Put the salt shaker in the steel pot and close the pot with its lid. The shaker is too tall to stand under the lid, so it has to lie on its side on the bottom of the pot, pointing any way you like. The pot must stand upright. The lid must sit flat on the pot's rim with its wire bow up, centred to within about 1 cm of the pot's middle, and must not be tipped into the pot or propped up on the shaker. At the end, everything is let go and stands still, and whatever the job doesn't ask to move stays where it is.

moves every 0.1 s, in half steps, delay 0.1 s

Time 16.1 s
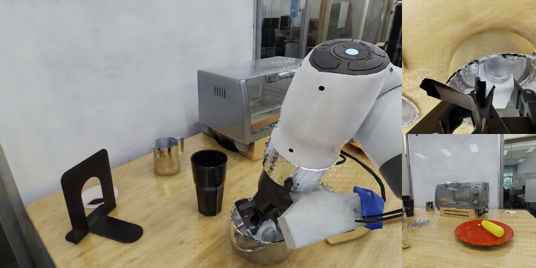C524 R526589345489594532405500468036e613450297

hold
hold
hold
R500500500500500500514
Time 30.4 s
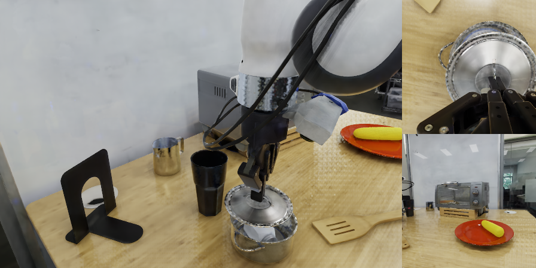C524 R524572345501600500446500416003e618448302

R512524493
R509524495
R502524496
R499518498
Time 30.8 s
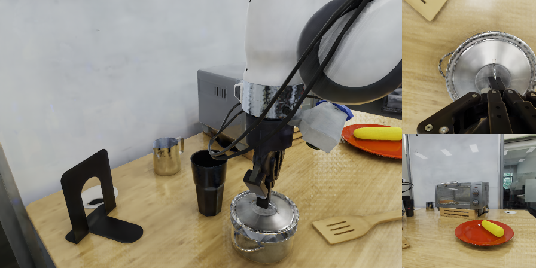C524 R527575344502600499446500416003e618448302

R496518500
R494520501
R495524503
R493522504
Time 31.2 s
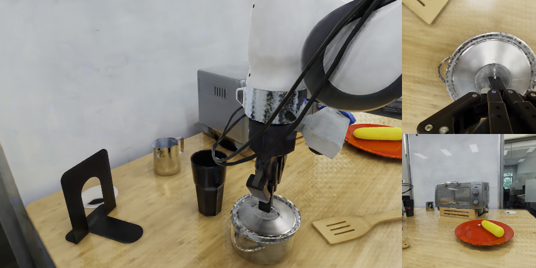C524 R527577343502600499446500416003e618448302

R490518503
R489516504
R489514504
R489514504
R489514504
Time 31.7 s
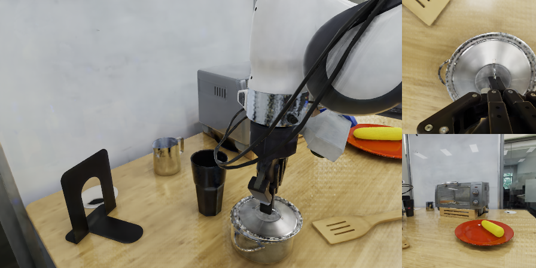C524 R528577343502600499446500416003e618448302

R490514503
R492510502
R495506503
R497504502
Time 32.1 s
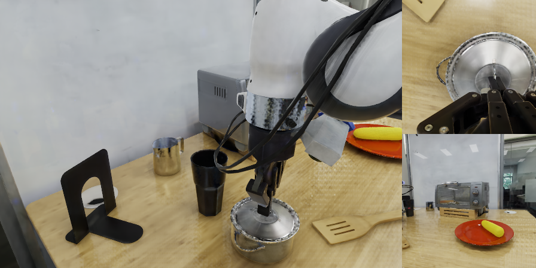C524 R527579344500600500446500416003e618448302

R497504502
hold
R498500501500500500540
R498500501500500500540
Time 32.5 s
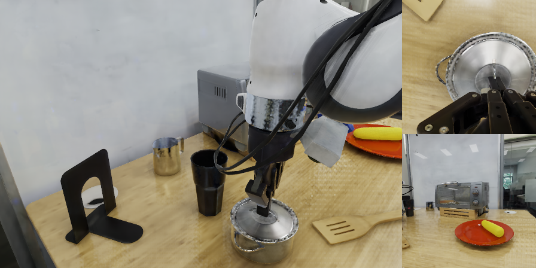C524 R527579344500600500446500416006e617448302

R498498501500500500539
R498496501500500500530
R498474501500500500521
R498452501500500500512
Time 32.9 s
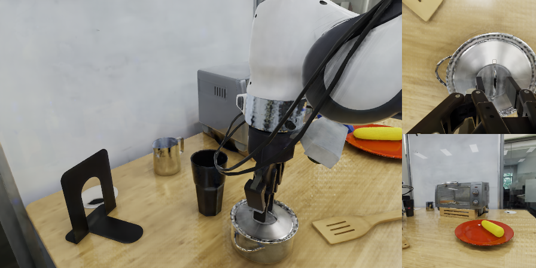C524 R526579344500600500446500416042e618448302

R502414499
R509382495
R514376492
R516382488
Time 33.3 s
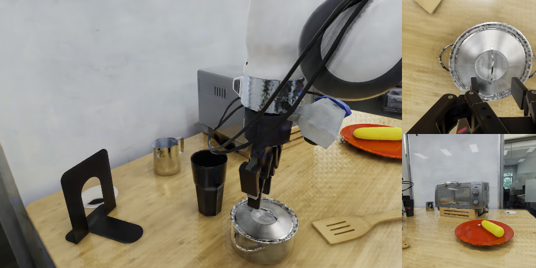C524 R524568346499600502446501416045e621446301

R517420485
R517456481
R515482482494500497500
R514494480494500497500
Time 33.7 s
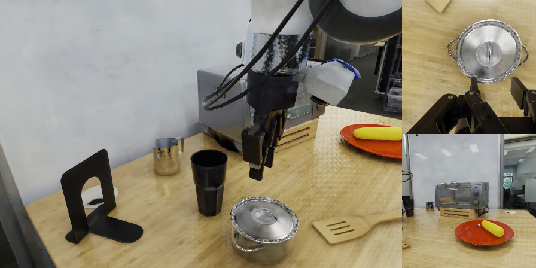C524 R525559346499600503446502416045e625444298

R512494481494500497500
R512494481494500497500
R509492483495500499500
R506492487
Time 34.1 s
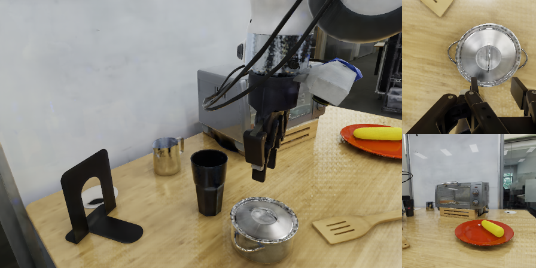C524 R526559345500600501445501416045e625443298

R505492493
R505494497
R504496500
R504500502
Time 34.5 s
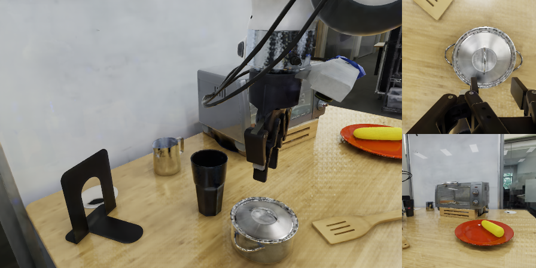C524 R526558344500600500445500416045e626443297

R504502502
R504504502
hold
hold
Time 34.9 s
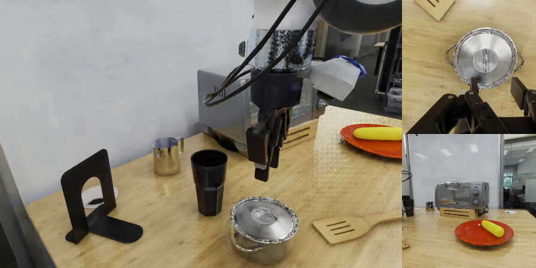C524 R527558344501600500446500416045e626443297

hold
hold
hold
hold
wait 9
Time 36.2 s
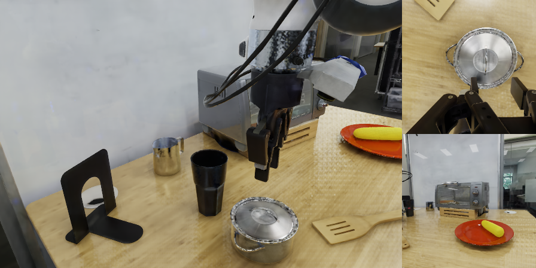C524 R527558344500600500446500416045e626443297

done
